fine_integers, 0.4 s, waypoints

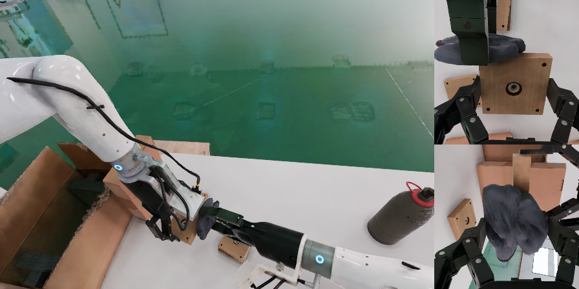R 421 175 161, 22 95 -23, 5 23 97, 73. L 395 227 157, -4 -21 -98, -98 21 0, 79. Camera 215 31 712, 61 24 -75, 24 -96 -12
42076,17510,16107,2596,23473,18524,7344,39480,22727,15745,18693,-23038,2050,7891

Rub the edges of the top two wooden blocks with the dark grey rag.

41926,16541,17085,2613,23340,18613,3280,39205,22590,15771,18569,-23043,2009,3794
